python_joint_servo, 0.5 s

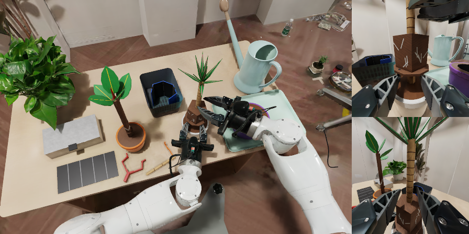R joints -98 -53 95 -103 33 7 43, 462 -173 214, 66 75 -9, 75 -66 0, 35. L joints 60 -81 -4 -79 -34 -12 55, 459 -144 95, 94 -34 -9, -34 -94 0, 39. Camera 104 0 817, 48 -10 -87, -20 -98 0
right.servo_j([-1.719, -0.927, 1.656, -1.795, 0.583, 0.115, 0.758])
right.gripper.move(0.035)
left.servo_j([1.049, -1.420, -0.076, -1.377, -0.602, -0.206, 0.957])
left.gripper.move(0.039)

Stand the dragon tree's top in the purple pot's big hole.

right.servo_j([-1.665, -0.944, 1.610, -1.775, 0.562, 0.127, 0.739])
left.servo_j([1.031, -1.465, -0.095, -1.308, -0.628, -0.217, 0.926])
left.gripper.move(0.034)
